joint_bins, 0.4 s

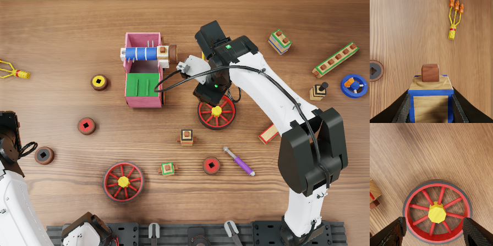R joints 28 115 96 -61 -8 -31, 369 -38 121, 9 19 -98, 86 -51 -2, 52. L joints 35 62 58 -45 -1 -60, 243 431 236, 53 40 -75, 82 -2 57, 31. Camera 20 23 905, 32 0 -95, -2 -100 -1

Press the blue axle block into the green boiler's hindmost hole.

113 140 147 121 134 151 148 128 128 128 128 128 128 0
